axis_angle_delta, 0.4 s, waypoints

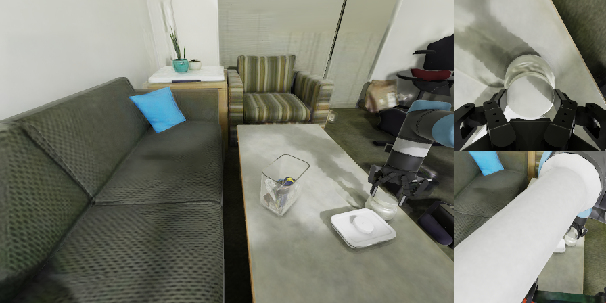R 709 -214 73, -20 15 -97, -72 -69 4, 60. Camera 385 371 529, 82 -14 -55, -17 -98 -1

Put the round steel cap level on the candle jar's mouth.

position: 0.0 0.0 -0.3; rotation: -0.52 -0.85 -0.02 0.1; gripper: 2.0
